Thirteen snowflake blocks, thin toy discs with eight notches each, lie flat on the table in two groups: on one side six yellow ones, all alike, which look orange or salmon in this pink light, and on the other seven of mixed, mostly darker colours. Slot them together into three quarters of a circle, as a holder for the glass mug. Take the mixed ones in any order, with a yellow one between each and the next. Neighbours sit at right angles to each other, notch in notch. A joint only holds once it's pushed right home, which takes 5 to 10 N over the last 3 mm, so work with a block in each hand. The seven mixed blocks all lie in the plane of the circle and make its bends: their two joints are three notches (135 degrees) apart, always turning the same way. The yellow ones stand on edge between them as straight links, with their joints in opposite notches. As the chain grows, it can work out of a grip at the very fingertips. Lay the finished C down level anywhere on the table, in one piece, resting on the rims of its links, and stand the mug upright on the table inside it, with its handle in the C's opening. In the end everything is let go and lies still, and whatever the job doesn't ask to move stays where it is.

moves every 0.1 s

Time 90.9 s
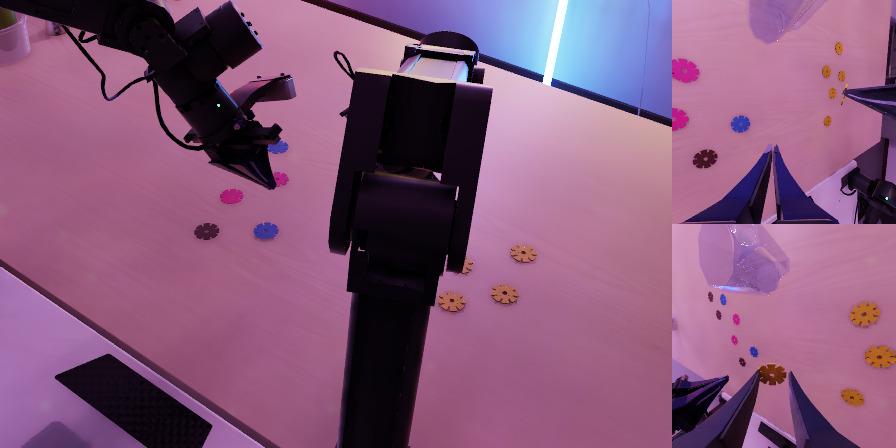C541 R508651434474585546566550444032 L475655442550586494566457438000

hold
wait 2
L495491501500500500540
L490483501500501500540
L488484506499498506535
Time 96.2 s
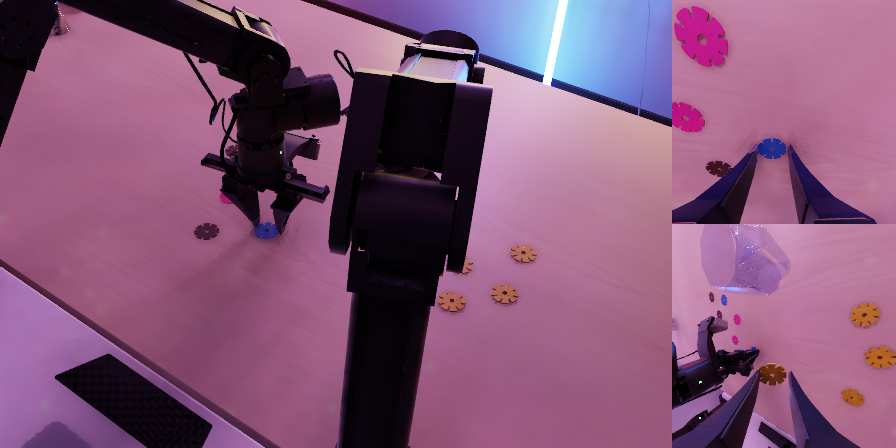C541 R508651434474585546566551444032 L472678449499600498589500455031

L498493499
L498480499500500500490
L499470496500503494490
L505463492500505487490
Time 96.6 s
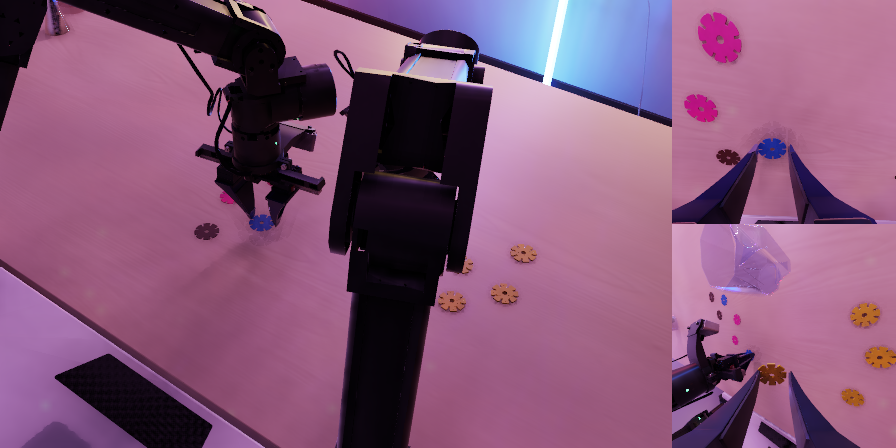C541 R508651434474585546566551444032 L471672448501600499589498454031

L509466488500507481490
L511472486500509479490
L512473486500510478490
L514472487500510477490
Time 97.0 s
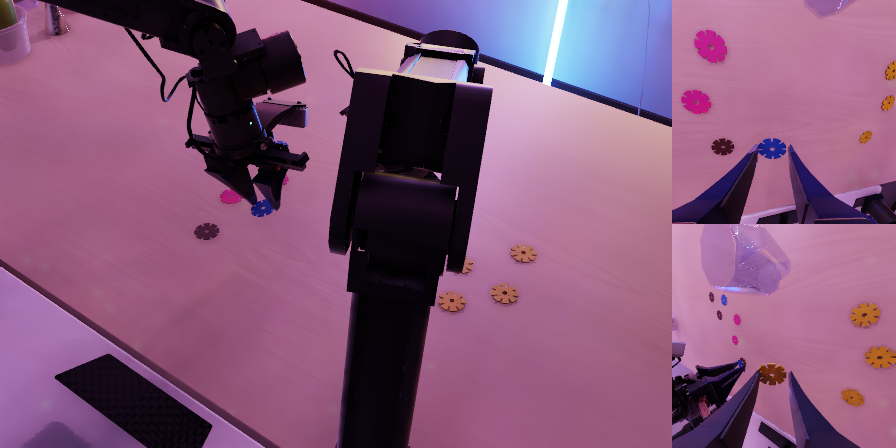C541 R508651434474585546566551444032 L472663444524597498581479446031

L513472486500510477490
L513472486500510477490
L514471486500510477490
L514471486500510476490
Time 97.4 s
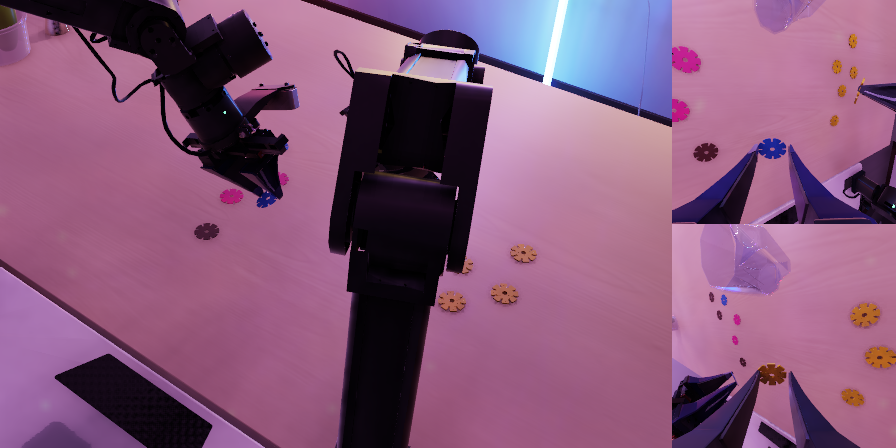C541 R508651434474585546566551444032 L475656440547588495568460438031

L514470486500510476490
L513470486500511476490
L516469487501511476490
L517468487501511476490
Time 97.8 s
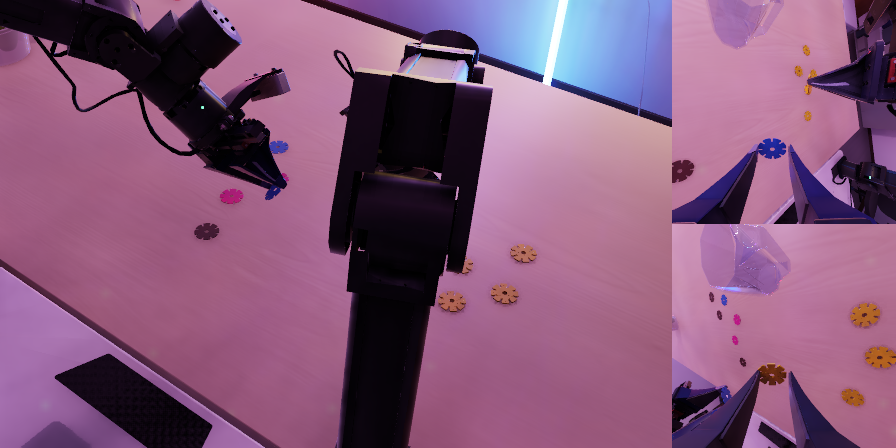C541 R508651434474585546566551444032 L478649435566574488549445432031

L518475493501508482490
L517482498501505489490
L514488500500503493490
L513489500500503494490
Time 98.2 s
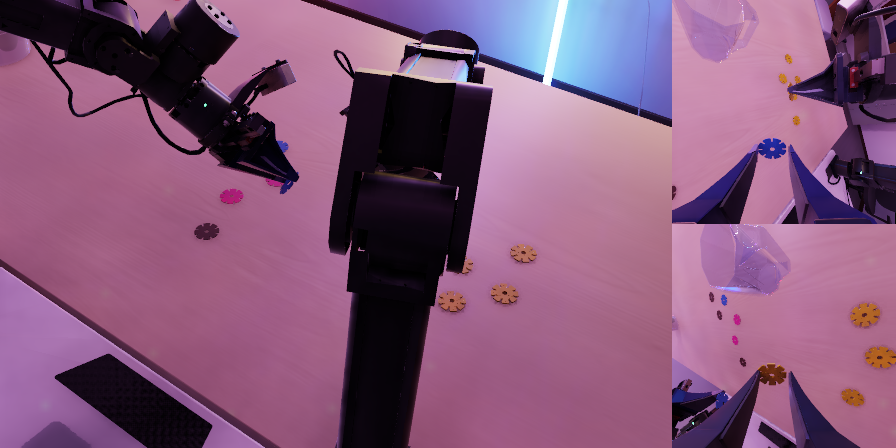C541 R508651434474585546566551444032 L482646434572567486541441430031

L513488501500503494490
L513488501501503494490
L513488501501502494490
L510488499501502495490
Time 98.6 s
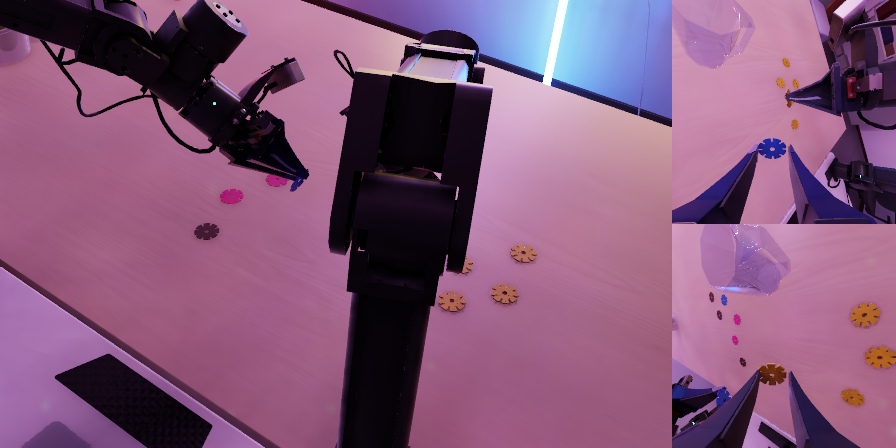C541 R508651434474585546566551444032 L485646435574566485539441430031

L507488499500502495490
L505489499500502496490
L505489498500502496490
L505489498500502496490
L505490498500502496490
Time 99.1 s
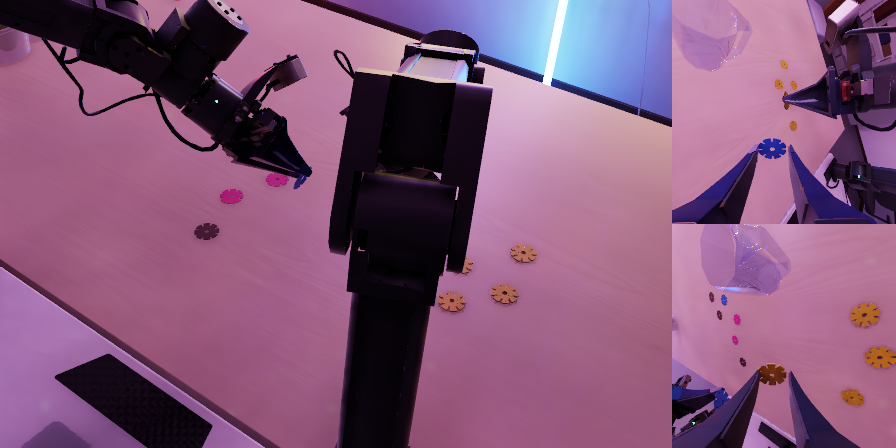C541 R508651434474585546566551444032 L486645435575565485538440430031

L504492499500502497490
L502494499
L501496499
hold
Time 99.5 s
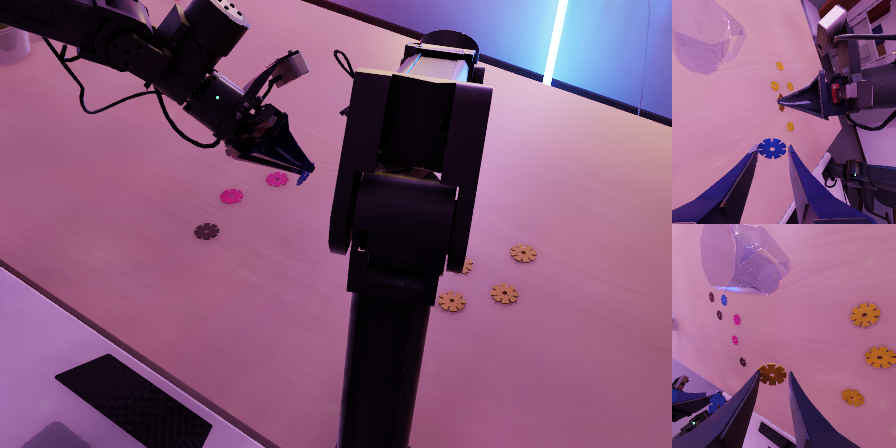C541 R508651434474585546566551444032 L486644435576563484536439429031

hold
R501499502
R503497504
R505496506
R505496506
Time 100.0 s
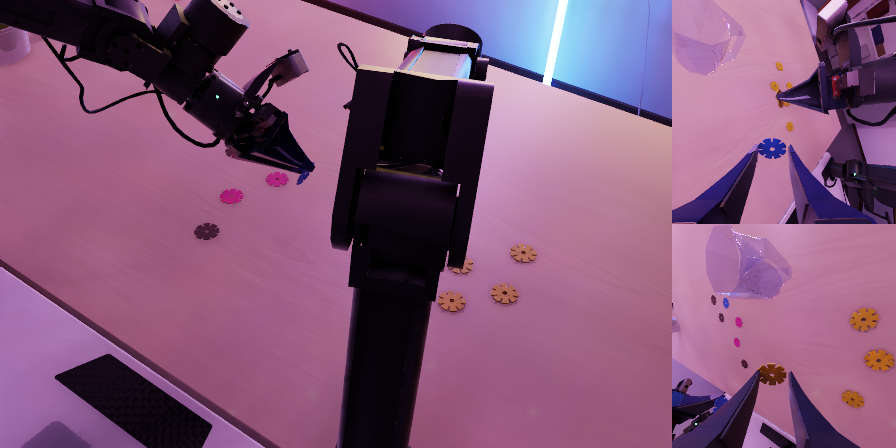C541 R509650436474585547565551444032 L487643435576563484536439429031

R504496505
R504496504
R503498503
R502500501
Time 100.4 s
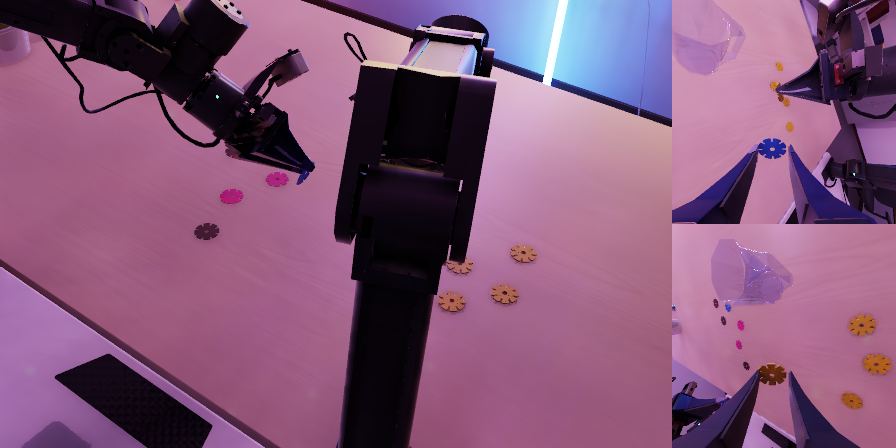C541 R510648437474585546565551444032 L487643435576563484535439429031

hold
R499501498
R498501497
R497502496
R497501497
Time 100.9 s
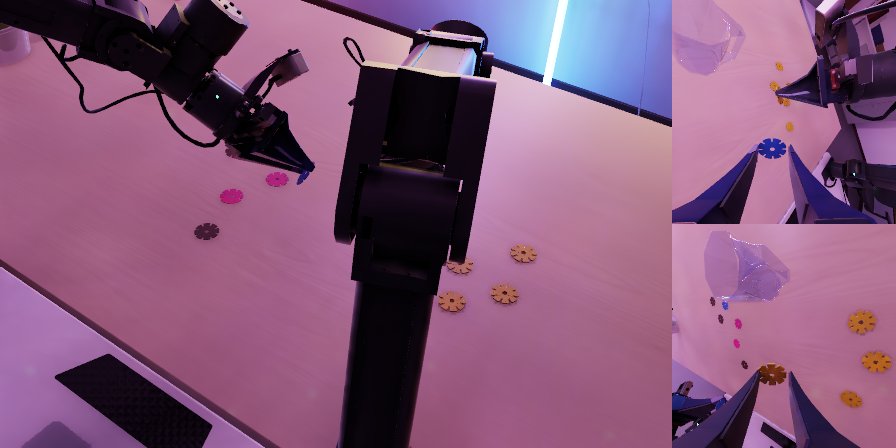C541 R510650436474585545565550443032 L487643435576563484535439429031

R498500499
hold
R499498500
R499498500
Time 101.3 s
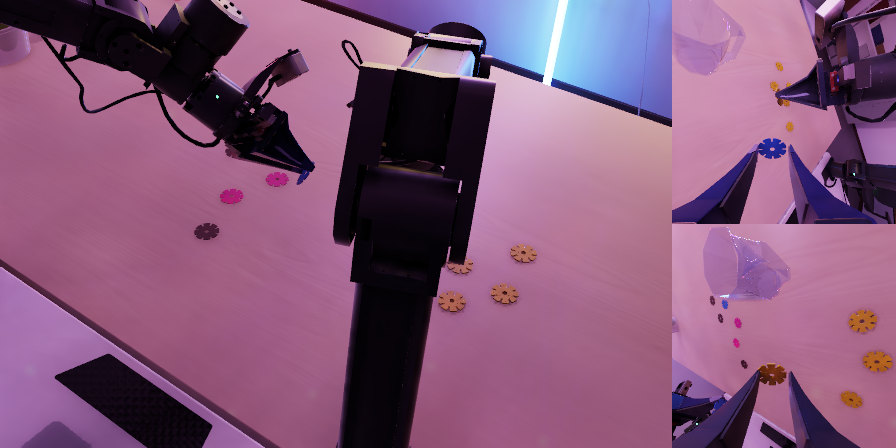C541 R509650436474585546565550444032 L487643435576563484535439429031

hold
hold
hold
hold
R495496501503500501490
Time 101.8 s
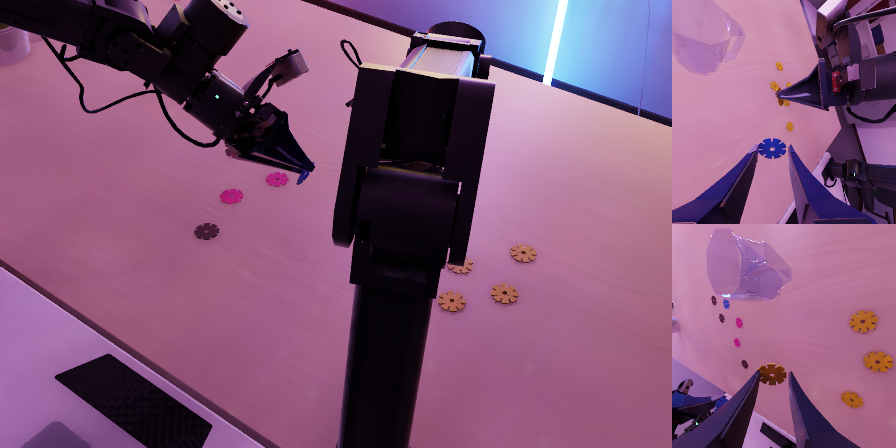C541 R509649436474585546566551444032 L487643435576563483536439429031

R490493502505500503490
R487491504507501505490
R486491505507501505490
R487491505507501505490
